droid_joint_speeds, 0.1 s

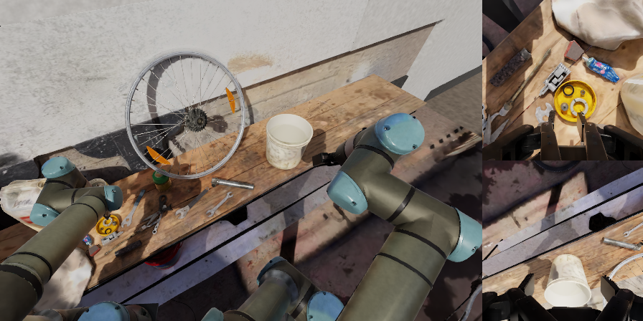R joints 46 -128 110 -95 -71 -40, 370 -357 420, 48 -1 -88, -1 100 -2, 87. L joints 95 -95 128 -123 -91 20, 378 467 109, 0 0 -100, 25 97 0, 32. Camera -71 -55 980, 63 -3 -77, -4 -100 1

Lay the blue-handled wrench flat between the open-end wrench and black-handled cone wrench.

[0.00, 0.00, 0.00, 0.00, 0.00, 0.00, 0.00, -0.35, 0.43, -0.43, -0.01, 0.00, -0.41, 0.63]
